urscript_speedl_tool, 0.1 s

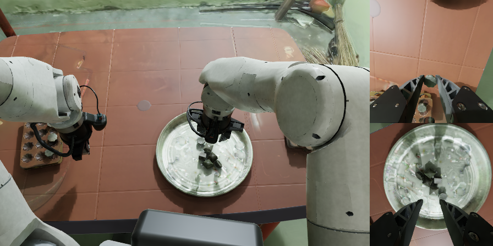R 85 785 433, 1 100 0, -96 1 26, 39. L -277 775 391, 0 100 0, 20 0 -98, 25. Camera 856, 0 85 52, 100 0 0

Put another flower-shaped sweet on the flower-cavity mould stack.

speedl(in_tool([0.000, -0.001, 0.067, 0.00, -0.02, 0.03]), a=5) # right
rq_move(133) # right
speedl(in_tool([-0.276, -0.036, 0.012, -0.03, 0.00, 0.08]), a=5) # left
rq_move(255) # left
